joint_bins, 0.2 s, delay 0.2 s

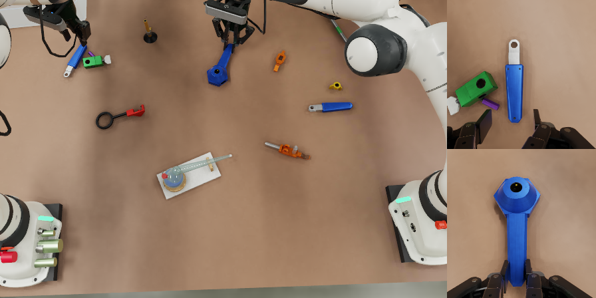R joints 24 74 24 -43 -1 103 -120, 548 -47 18, -40 18 -90, 42 91 0, 24. L joints -34 34 24 -109 -16 129 -154, 578 438 59, -12 5 -99, 42 91 0, 56. Camera -185 -6 1067, 34 0 -94, -5 -100 -2

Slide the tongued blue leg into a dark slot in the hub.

128 129 128 129 128 128 128 1 128 128 128 128 128 128 128 160
